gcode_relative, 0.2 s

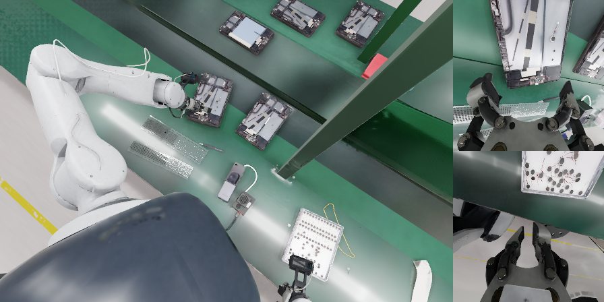R 271 -272 122, 13 11 -98, 64 -77 0, 17. L 337 485 63, 40 0 -92, 61 -75 27, 121. Camera 199 14 1029, 14 24 -96, 85 -52 0

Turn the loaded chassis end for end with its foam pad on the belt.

T1 G91 G1 X0.0 Y0.0 Z0.0 A0.0 B0.0 C0.0 S17.3
T2 G91 G1 X10.3 Y2.6 Z0.0 A2.4 B1.1 C-0.1 S120.6
